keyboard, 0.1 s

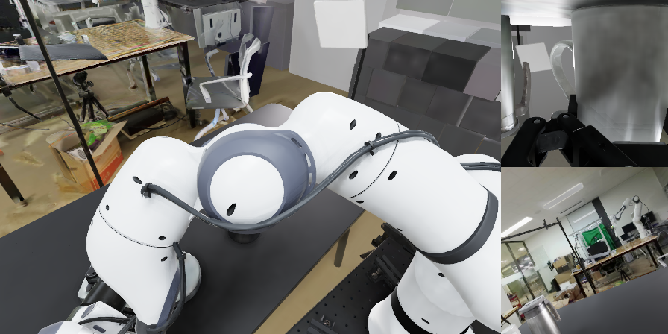R -260 585 418, 19 6 98, -98 0 20, 76. Camera 687, 0 63 77, 100 0 0

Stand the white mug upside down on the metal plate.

> r1 w1 x35
